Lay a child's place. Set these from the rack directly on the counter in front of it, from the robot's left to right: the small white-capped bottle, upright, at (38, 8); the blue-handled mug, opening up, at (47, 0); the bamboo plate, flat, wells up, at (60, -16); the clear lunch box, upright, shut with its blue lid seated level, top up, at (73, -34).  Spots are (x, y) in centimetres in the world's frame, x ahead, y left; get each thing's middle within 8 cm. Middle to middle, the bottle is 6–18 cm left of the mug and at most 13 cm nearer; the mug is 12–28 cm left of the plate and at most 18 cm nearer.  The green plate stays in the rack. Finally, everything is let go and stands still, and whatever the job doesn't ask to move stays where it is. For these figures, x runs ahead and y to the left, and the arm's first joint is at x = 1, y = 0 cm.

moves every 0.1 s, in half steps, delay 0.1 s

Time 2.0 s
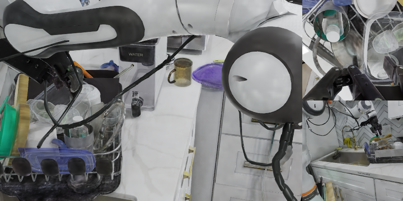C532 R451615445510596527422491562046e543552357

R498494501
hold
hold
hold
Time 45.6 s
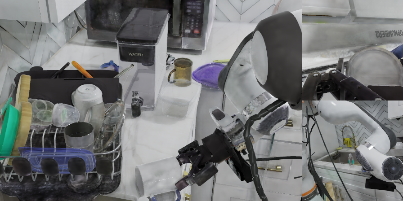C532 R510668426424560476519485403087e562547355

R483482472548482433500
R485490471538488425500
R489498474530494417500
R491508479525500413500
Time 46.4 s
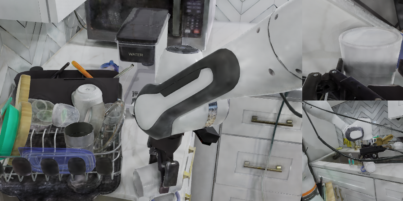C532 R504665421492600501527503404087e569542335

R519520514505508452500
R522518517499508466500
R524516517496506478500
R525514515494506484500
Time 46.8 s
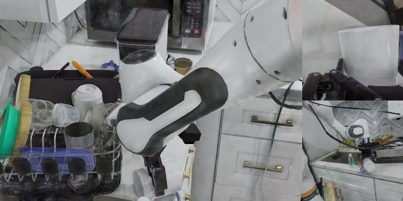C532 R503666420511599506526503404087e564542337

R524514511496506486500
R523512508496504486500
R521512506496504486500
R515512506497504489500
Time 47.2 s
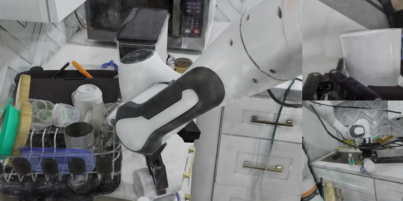C532 R504666421513599505526502403087e563542338

R509510505498502493500
R505506504
hold
hold
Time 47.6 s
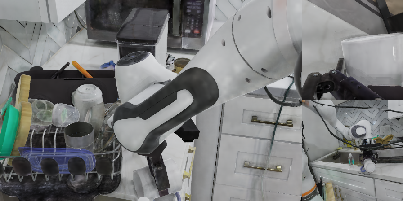C532 R506668422517598504524499403087e561543340

R501496498
R501496498
R501496498
R501496498
R501496498
R501496498
R501496498
R501496498
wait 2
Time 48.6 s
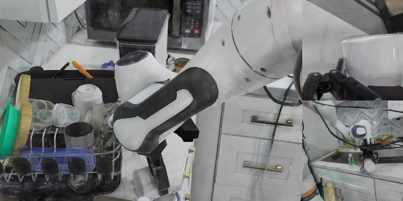C532 R506667422517598504524500403087e561543340

hold
R501502496
R501502496
R501502496
R503502497500494500500
R503502497500488500500
R502502499500482500500
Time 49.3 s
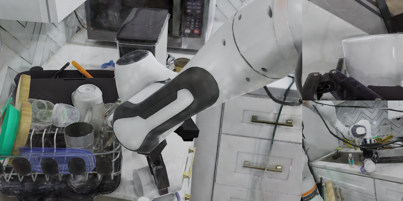C532 R506667422517598505526500403087e561543340

R502502499499478502500
R500502500499482502500
R498502499499488502500
R498502501499492502460
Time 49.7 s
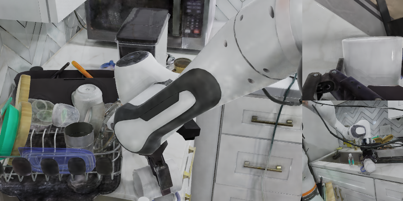C532 R506667422518598505531499405087e562543339

R498504501499494502460
R498504501499494502460
R497504503501496502460
R497504503501496502460
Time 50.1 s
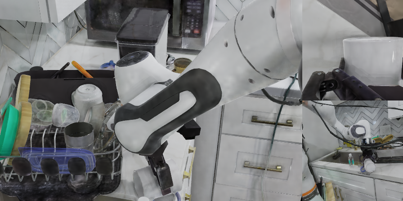C532 R507667422518598505534499406081e562543339

R498504501501498502460
R498504501
R498504501
R499504502
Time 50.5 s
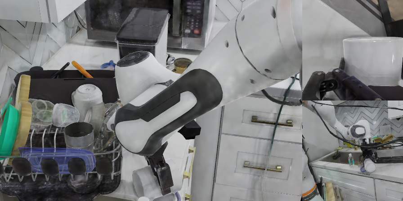C532 R506667422517598506535500406081e562543339

R499504502
R499504502
R499504502
R500504500
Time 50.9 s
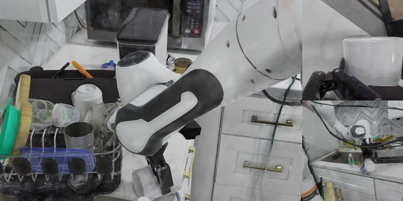C532 R506667422516598506535500406081e563542339

R500504500
R498504499
R498504499
R500504500
R498504499
R498504499
R498504499
R498504499
R498504499
R498504499
R501492498497502510490
R502482499495502519490
R504462493487504540490
R505442489483504560490
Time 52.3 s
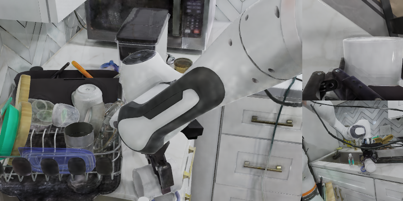C532 R506667423509600504533501406081e565542338

R501438482478504577490
R492440477477504587490
R479446471478504593490
R469452468478504598490
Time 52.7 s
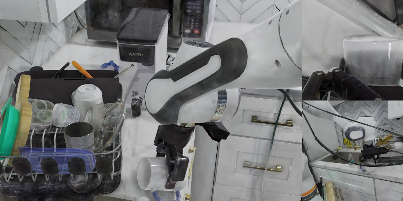C532 R508663422469595492527500404081e573542336

R459458470480504598490
R452458472480502600490
R446462472477500602490
R441468479479500602490
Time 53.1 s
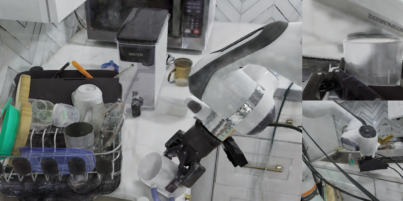C532 R505662417428567485521500402081e577543339

R445472497484502591490
R447478512489502582490
R453482520495498561490
R459484526500496546490
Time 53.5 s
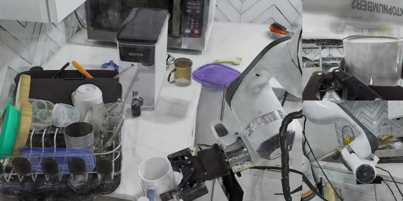C532 R501661412406530484516496401081e566545350

R468478531504494530490
R475470530506494523490
R480468528508496517490
R483466524509496513490
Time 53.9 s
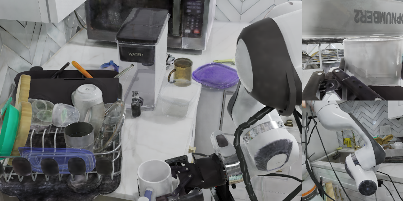C532 R499663413404522483517496402081e554549358

R481464522507496512490
R481464522507496512490
R482464518505496512490
R487470511503498511490
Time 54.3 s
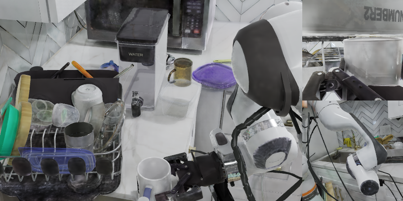C532 R498661415404521482518499402081e553549359

R493480504502498507490
R496490499
R499496498
hold
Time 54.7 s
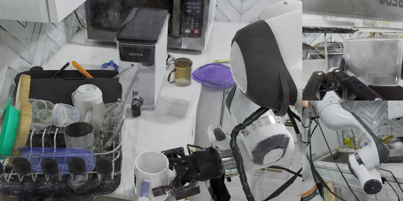C532 R497659416403518482519500402081e552550360

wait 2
R501510498
R501518498
R501528498
R501534498
R500528500
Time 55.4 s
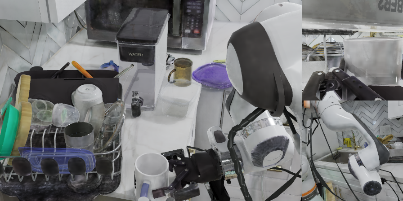C532 R497661415403517482519500402081e551551361

R499518502
R501508504500500500514
R501502504500500500507
R501502504500500500507
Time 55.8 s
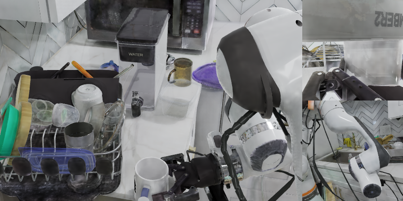C532 R496663415403517482518500402087e549552363

R501506502
R502508501
R501510498
R501510498
R500508500
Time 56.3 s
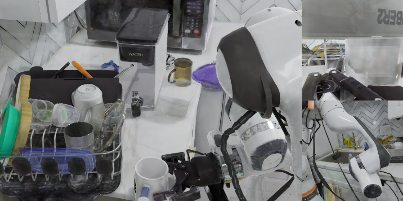C532 R496663416403517482518500402087e549552363

R500506500
hold
hold
hold
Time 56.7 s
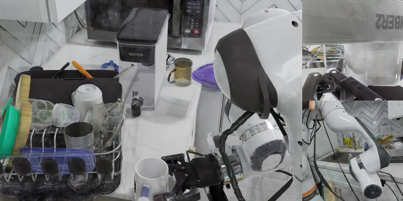C532 R497663416403517482519500402087e549553364

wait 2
R513492504
R527486506
R551472510499500498500
R570456510497498495500
R562432507486498484496
R545408504475498472500
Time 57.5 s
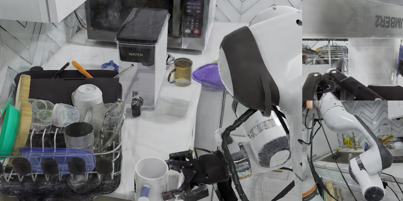C532 R505662418404521482518499402086e554551361

R515390500463498456490
R495402496469500464493
R479394492464502459495
R485424487472502467500
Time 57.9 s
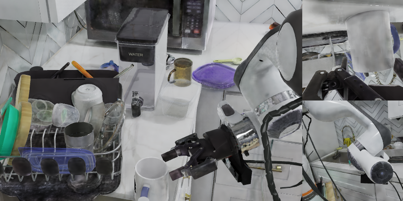C532 R507650420410537476518479404076e568545350

R481420486463502454493
R478410490454502441493
R468400497451506432489
R460392507452512426494
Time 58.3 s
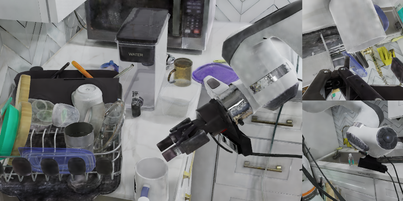C532 R503638419422552466510457410067e578543341

R448398516461524425493
R438408520467532424500
R422418526478542425500
R409426534488552426500
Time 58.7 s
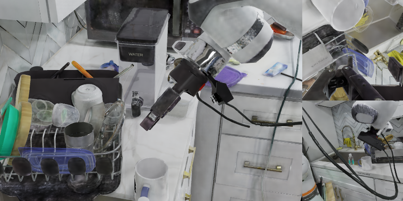C532 R493622422440571464481444420060e576542339

R393440549499560431500
R380452557505566437500
R369470565509568453500
R362482569514570465500
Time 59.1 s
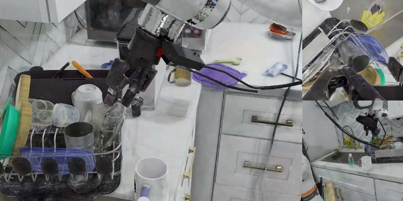C532 R476611427456588481443456431060e570542339

R356500574518572480493
R352510574521572493493
R351518572524572505491
R349522569523570513500
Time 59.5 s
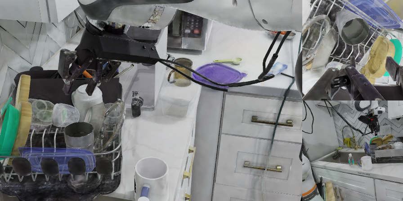C532 R453611437458590506420466451053e559544342

R359532564521560514493
R367538558517550513500
R385550555512534508500
R400556551507522504500
